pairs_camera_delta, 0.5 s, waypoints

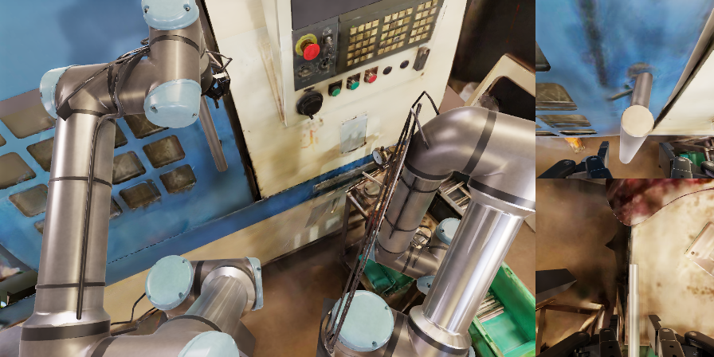R 494 298 1160, 10 53 84, 81 -53 24, 34. L -144 -158 803, -2 28 96, 92 -37 12, 56. Camera 1307, -10 -53 -84

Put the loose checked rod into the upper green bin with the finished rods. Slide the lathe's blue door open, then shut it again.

R: position x=+1 y=+3 z=+8 grip=+1 | L: position x=-10 y=-21 z=+14 grip=-1
